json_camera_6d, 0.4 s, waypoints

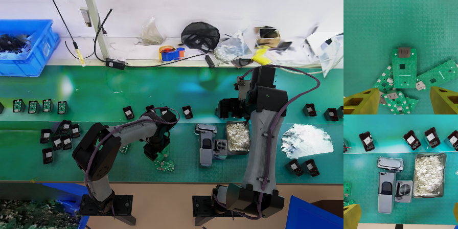R 235 -12 732, -3 9 100, 100 0 3, 94. L -64 170 923, -1 58 81, 60 -64 47, 52. Camera 918, 1 -54 -84
{"right": {"position": [0.235, -0.012, 0.732], "rotation": [0.001, -0.996, 0.091, 1.000, 0.003, 0.029], "gripper": 0.094}, "left": {"position": [-0.064, 0.170, 0.923], "rotation": [-0.797, -0.495, 0.346, 0.603, -0.643, 0.472], "gripper": 0.052}}

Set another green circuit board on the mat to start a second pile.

{"right": {"position": [0.235, -0.012, 0.732], "rotation": [0.001, -0.996, 0.091, 1.000, 0.003, 0.029], "gripper": 0.094}, "left": {"position": [-0.066, 0.186, 0.949], "rotation": [-0.798, -0.499, 0.339, 0.603, -0.642, 0.474], "gripper": 0.052}}
